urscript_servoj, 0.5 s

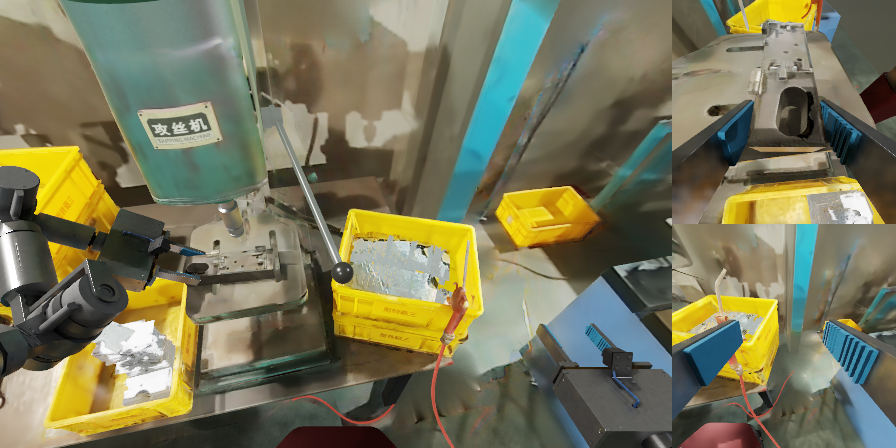R joints 47 -94 81 124 -34 -12 -153, 270 -387 363, 94 1 -33, 1 -100 -1, 74. L joints -134 -94 52 -68 -24 119 98, 436 297 316, 9 -78 -62, -99 -12 0, 55. Torso joints 333. Base. Camera 58 1 882, 66 0 -75, 0 -100 0
servoj([0.8210, -1.6323, 1.4061, 2.1583, -0.5850, -0.2113, -2.6783]) # right
rq_move(0) # right
servoj([-2.3391, -1.6410, 0.9019, -1.1834, -0.4174, 2.0691, 1.7041]) # left
rq_move(66) # left
set_torso([0.333])
set_base([0.000, 0.000, 0.0000])

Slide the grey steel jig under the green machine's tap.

servoj([-2.3388, -1.6549, 0.8858, -1.2042, -0.4013, 2.0521, 1.6843]) # left
rq_move(101) # left
set_base([0.000, 0.000, 0.0006])
